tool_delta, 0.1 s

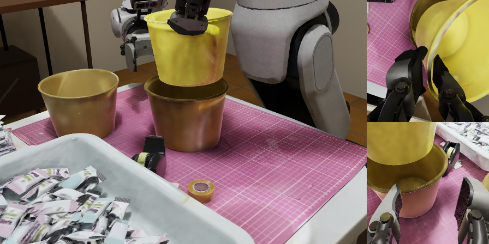R -71 272 835, 26 9 -96, -97 2 -26, 64. L 4 163 672, -18 94 30, -1 -31 95, 6. Camera 416, 0 45 89, 100 1 0

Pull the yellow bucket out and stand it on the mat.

R501501502498497502499 L485483492500500499494
